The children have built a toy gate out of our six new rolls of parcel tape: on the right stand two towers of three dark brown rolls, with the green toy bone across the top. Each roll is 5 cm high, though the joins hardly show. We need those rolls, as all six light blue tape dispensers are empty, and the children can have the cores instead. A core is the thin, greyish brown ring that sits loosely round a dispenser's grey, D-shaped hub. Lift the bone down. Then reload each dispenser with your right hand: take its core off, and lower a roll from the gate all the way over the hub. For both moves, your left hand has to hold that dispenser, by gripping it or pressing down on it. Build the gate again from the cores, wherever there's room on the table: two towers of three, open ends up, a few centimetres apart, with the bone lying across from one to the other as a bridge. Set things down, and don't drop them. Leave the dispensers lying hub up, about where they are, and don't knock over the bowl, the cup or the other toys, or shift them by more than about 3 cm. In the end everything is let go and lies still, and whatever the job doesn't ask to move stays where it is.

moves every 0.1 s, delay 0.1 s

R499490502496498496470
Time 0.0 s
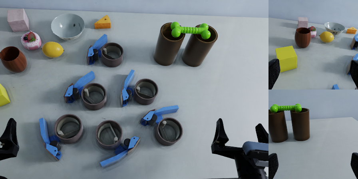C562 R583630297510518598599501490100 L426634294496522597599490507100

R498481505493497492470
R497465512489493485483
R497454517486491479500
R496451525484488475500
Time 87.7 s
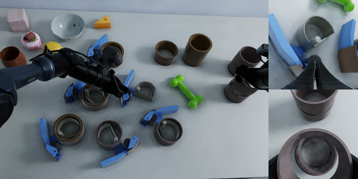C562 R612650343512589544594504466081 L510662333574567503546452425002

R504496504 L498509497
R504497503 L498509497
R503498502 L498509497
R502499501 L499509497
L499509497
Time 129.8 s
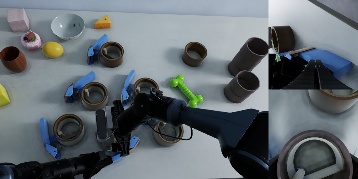C562 R493668295454588492484500599081 L499666277576559528445581479002

R500477499 L489516495497500507500
R500465500 L488517494497501508500
R499456500 L489516494497500507500
R501447500 L489516494497500507500
R503441500500501500490 L490514495498500507500
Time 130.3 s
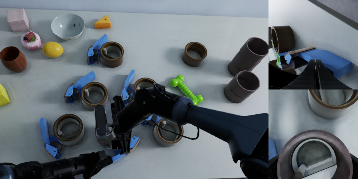C562 R493659295454588493484500599081 L499666277576559528445581479002

R520450507500510500490 L490513495498501506500
R537461514500518500490 L490514495498501507500
R553477521500526501490 L490514495498501507500
R562487525500530500490 L490514495498500506500
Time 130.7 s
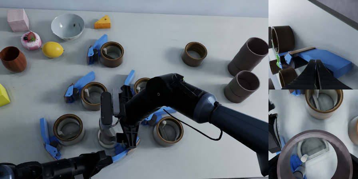C562 R499645297453588497495501600081 L499666277576559528445581479002

R566493525500532500490 L489515495498500507500
R565493528501533501490 L490514495498501507500
R565493528501534501490 L491513495498501506500
R565493528502534501490 L490514495498501506500
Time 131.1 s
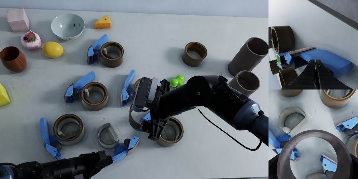C562 R520643305454588512530502595081 L499666277576559528445581479002

R566493528502533501490 L490514495497500506500
R566493528502533501490 L491512496498500506500
R566492527502533501490 L491512495498500506500
R566492526501533501490 L490513495498500506500
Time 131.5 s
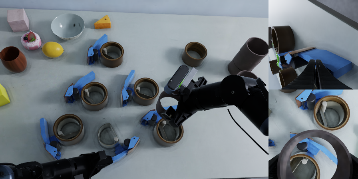C562 R540641315461588528563503578081 L499666277576559528445581479002

R567493526501533500490 L490514495497501507500
R567493526501533500490 L490514495497501506500
R567492527502533500490 L490514495497501506500
R568490528503533500490 L490514494497501507500
